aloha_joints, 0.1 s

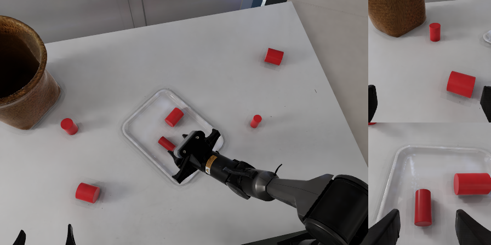R joints 40 104 -35 -3 -28 2, 331 -41 76, 64 50 -58, 62 -78 0, 54. L joints -6 1 1 3 27 -5, 172 293 147, 91 -3 -40, -7 -99 -9, 100. Camera 83 -1 901, 35 -7 -93, -20 -98 0
[-0.098, 0.024, 0.023, 0.050, 0.476, -0.090, 1.00, 0.701, 1.809, -0.611, -0.048, -0.495, 0.042, 0.54]

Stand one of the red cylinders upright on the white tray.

[-0.098, 0.024, 0.023, 0.050, 0.476, -0.090, 1.00, 0.710, 1.865, -0.639, -0.048, -0.538, 0.034, 0.54]
